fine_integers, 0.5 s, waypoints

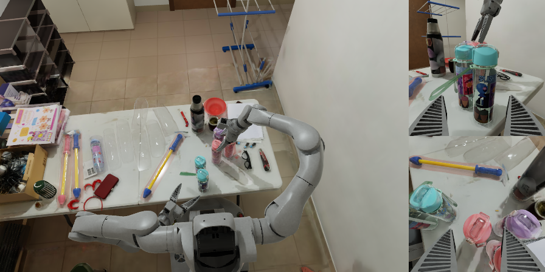R 561 -98 239, 13 38 -92, 95 -31 0, 90. L 320 95 142, 76 -60 -24, -62 -78 1, 114. Camera -167 40 1472, 53 -3 -84, -8 -100 -1
56143,-9779,23889,-23230,-16774,-4795,8983,32017,9537,14161,20791,-7183,16183,11447

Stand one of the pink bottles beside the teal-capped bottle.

56382,-8740,20505,-23206,-16806,-4714,9158,32012,9532,14160,20799,-7169,16185,11484
